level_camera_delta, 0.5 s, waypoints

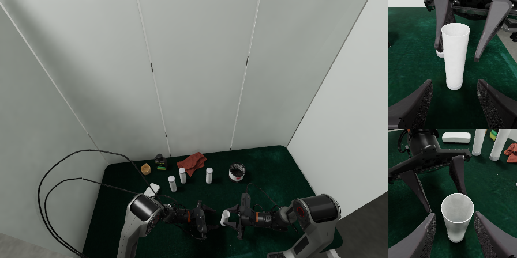R 129 882 285, -83 51 23, 28 1 96, 52. L 73 906 285, 90 42 10, 11 0 -99, 61. Camera 975, -2 71 70, 100 3 0

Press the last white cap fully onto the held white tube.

R517459495506502503504 L544520506499500501501
